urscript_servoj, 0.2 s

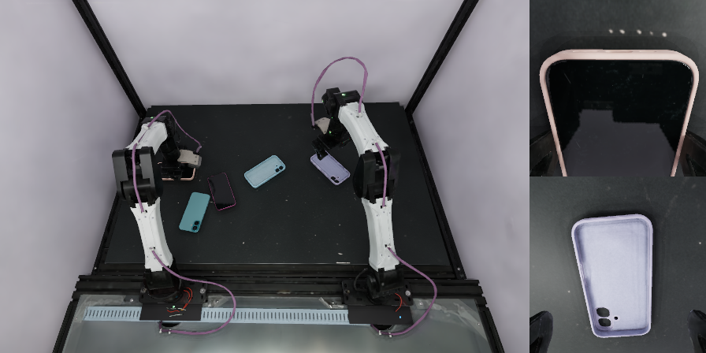R joints 13 140 136 -85 0 -22, 465 -204 88, 2 1 -100, 56 -83 0, 93. L joints 7 132 105 -65 0 97, 432 358 19, -2 0 -100, -100 0 2, 76. Camera -156 -1 940, 52 3 -86, 1 -100 -3
servoj([0.2188, 2.4483, 2.3732, -1.4814, -0.0072, -0.3792]) # right
rq_move(1) # right
servoj([0.1153, 2.3006, 1.8352, -1.1326, -0.0072, 1.6931]) # left
rq_move(49) # left

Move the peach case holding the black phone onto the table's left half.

servoj([0.2270, 2.4731, 2.4146, -1.5165, -0.0026, -0.4417]) # right
servoj([0.1176, 2.2967, 1.8362, -1.1170, -0.0045, 1.6947]) # left
rq_move(161) # left
